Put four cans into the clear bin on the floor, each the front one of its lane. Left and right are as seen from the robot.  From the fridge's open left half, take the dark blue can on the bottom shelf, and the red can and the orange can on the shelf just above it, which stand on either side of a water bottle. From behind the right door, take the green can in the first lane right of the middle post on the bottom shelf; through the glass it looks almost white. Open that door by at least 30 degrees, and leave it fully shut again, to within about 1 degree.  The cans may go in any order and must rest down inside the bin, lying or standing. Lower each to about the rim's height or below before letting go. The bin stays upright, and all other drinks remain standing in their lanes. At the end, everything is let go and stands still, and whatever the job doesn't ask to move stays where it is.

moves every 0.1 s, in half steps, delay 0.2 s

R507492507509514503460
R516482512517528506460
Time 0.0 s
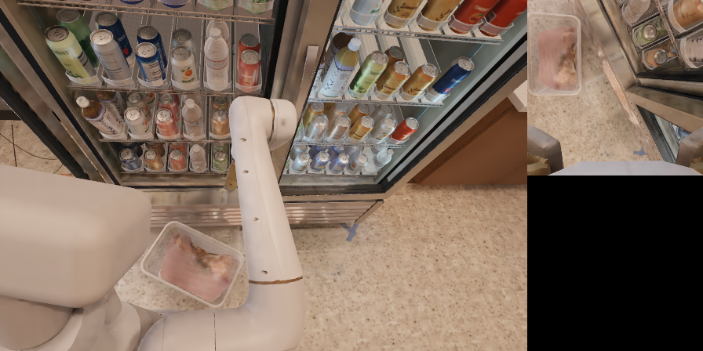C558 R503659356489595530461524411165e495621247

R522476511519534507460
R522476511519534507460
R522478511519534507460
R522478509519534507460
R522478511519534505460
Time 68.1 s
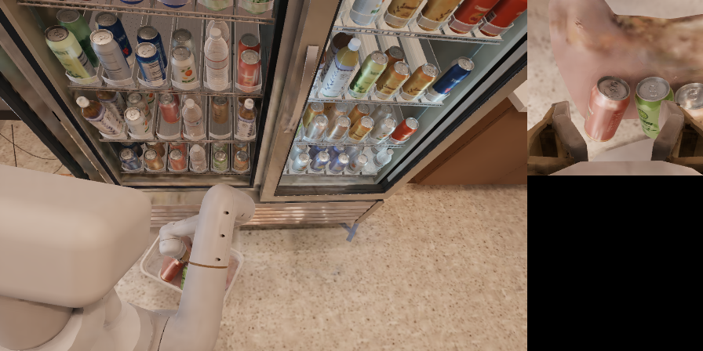C558 R436842340499600505407497536084e497699344

R448410556528488496500
R446412559528486496500
R442414561530486496500
R444416559530488496500
R442416559528488496500
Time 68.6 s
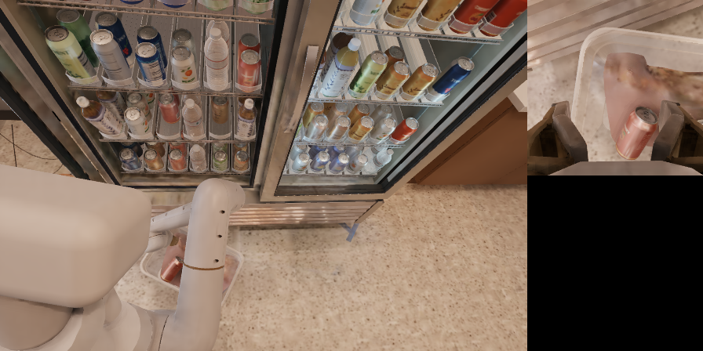C558 R423817356501594533403493524084e489683343

R444416561528488496500
R443416565530488496500
R445416565530488496500
R445416563530488496500
R445414563530488496500
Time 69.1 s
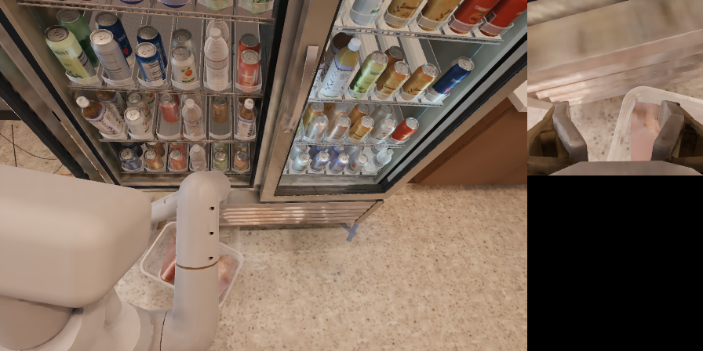C558 R411798370500584554401492514084e480673343

R446414561528488496500
R451414562528488496500
R455412563530488496500
R456410561530490496500
R460406558530490496500
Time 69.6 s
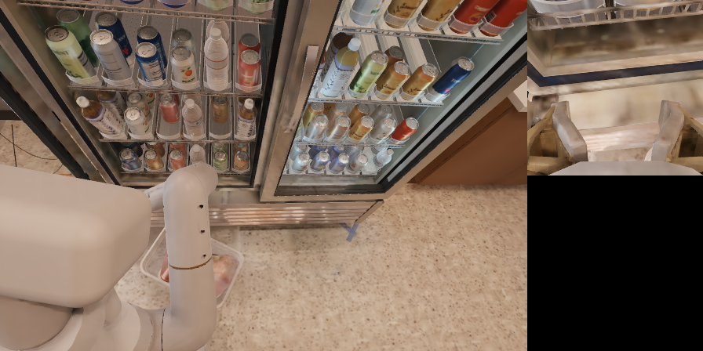C558 R397773387496565575400494500084e471663341

R462404558530490496500
R473400552527490494500
R481398547527490494500
R490436530518494497500
R497480509
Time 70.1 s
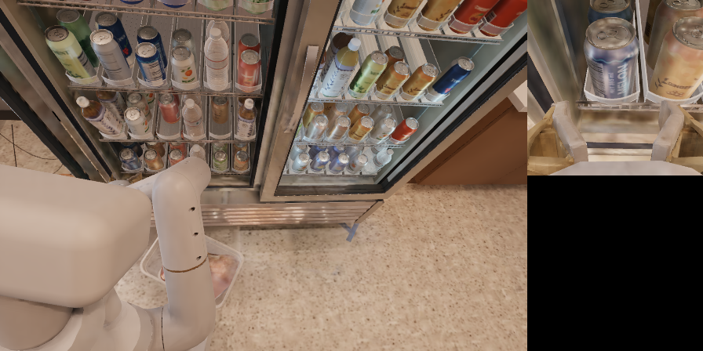C558 R389749401490545589401499489084e468656338

hold
hold
R497510521
R494520541
R495530551
R495530551
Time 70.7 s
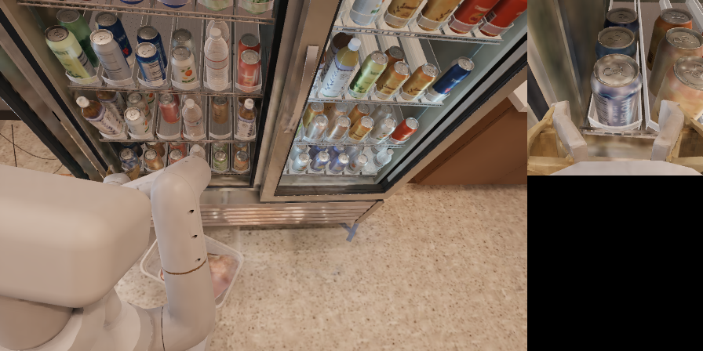C558 R388747406489542590401500488084e467655337

R495528547
R496524541
R497520533
R499512518
R498510514
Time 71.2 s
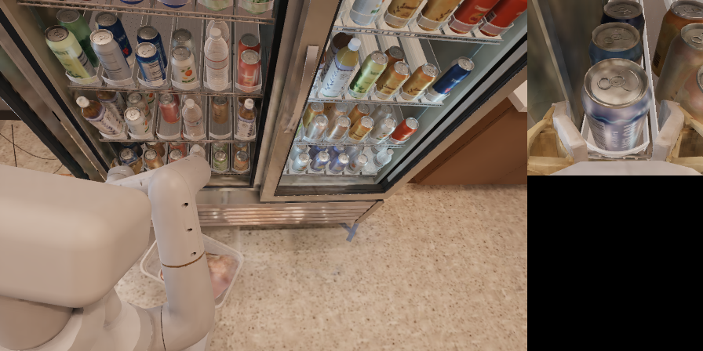C558 R387752416489542590401500488084e465659342

R496510517
R498512516
R498510512
R498510510
R498508510
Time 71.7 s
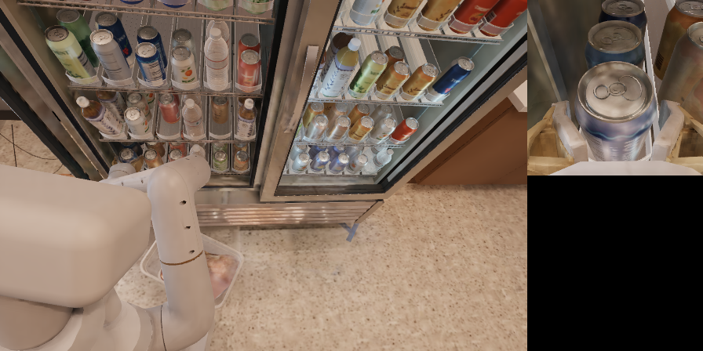C558 R386754420490542590401500489084e464662343

R498510510
R498508510
R499508508
R501504504
R500504502
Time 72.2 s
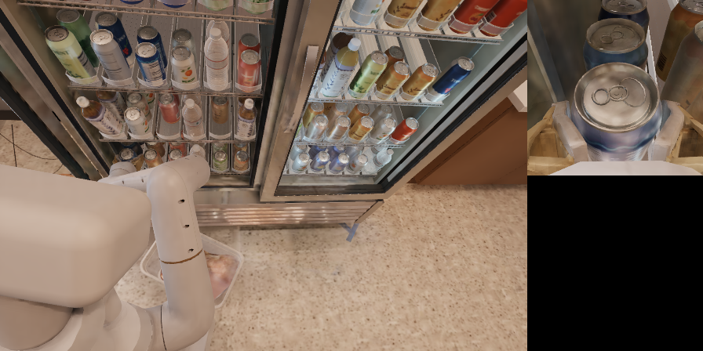C558 R386755423490542590401500489084e464663344

hold
hold
hold
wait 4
R500500500500500500460
R500498498500500500460
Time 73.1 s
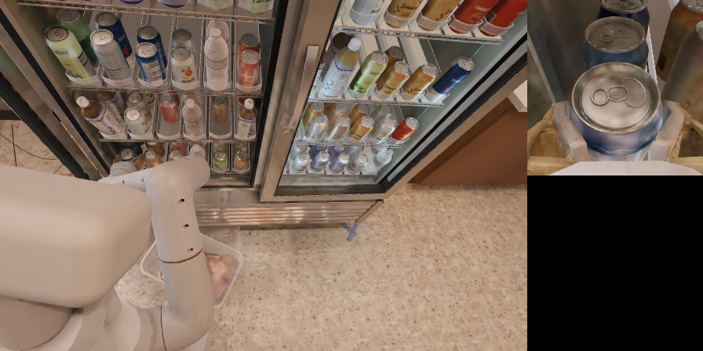C558 R386756423490542590401500489084e464663345

R502498500500500500460
R502498500500500500460
R501470496500500500460
R501442494
R501418492502500502460
